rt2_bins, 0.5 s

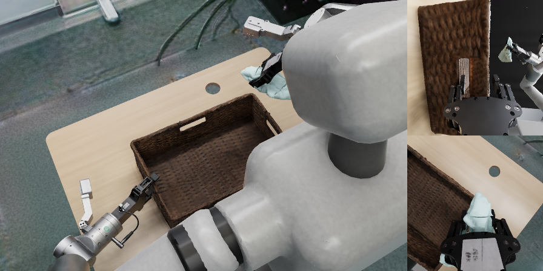R 441 -155 228, 42 35 -84, 64 -77 0, 42. L 335 211 108, 43 -89 -17, 1 -18 98, 51. Camera -159 295 1100, 48 -23 -84, -45 -89 -2

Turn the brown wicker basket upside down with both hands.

0 151 77 121 125 131 144 254 128 128 124 128 129 128 255
